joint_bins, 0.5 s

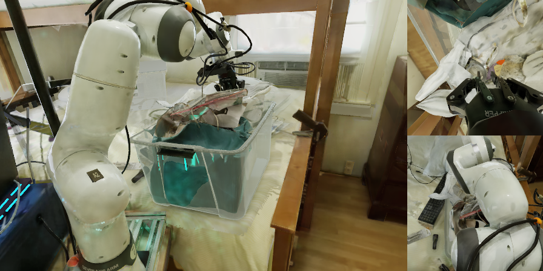R joints 42 26 28 -89 -28 110 25, 590 -341 288, -9 -24 -97, 57 78 -24, 32. Camera -411 -270 657, 89 6 -46, 3 -100 -6

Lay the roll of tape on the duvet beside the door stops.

128 129 127 126 127 130 128 99
